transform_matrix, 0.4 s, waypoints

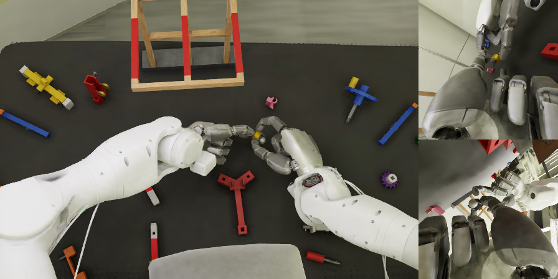R 500 -68 75, 37 77 -51, -92 39 -8, 20, tips -46 -77 195, -45 -105 196, -28 -73 99, -8 -77 94, 10 -85 84. L 499 -45 78, 0 -98 -18, 15 18 -97, 40, tips -51 69 196, -51 119 194, -28 77 99, -7 79 94, 11 85 83. Camera 170 35 1015, 32 1 -95, 2 -100 0
right matrix: -0.137 -0.918 0.373 0.500 -0.501 0.389 0.773 -0.068 -0.854 -0.081 -0.513 0.075; gripper: 0.020; thumb: -0.046 -0.077 0.195; index: -0.045 -0.105 0.196; middle: -0.028 -0.073 0.099; ring: -0.008 -0.077 0.094; little: 0.010 -0.085 0.084
left matrix: -0.989 0.150 0.005 0.499 0.023 0.183 -0.983 -0.045 -0.149 -0.971 -0.185 0.078; gripper: 0.040; thumb: -0.051 0.069 0.196; index: -0.051 0.119 0.194; middle: -0.028 0.077 0.099; ring: -0.007 0.079 0.094; little: 0.011 0.085 0.083

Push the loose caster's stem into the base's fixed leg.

right matrix: -0.137 -0.918 0.373 0.500 -0.500 0.389 0.774 -0.068 -0.855 -0.080 -0.512 0.075; gripper: 0.000
left matrix: -0.989 0.150 0.006 0.500 0.021 0.183 -0.983 -0.053 -0.148 -0.972 -0.184 0.078
